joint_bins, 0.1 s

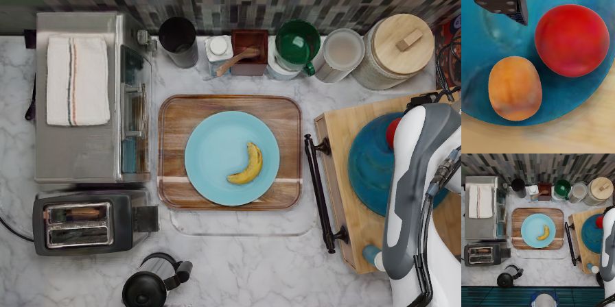R joints -34 24 3 -90 -2 113 40, 577 -349 225, 0 0 -100, 94 34 0, 88. Camera 499 49 1082, 4 0 -100, -1 -100 0

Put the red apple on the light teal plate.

128 130 128 126 128 132 128 254
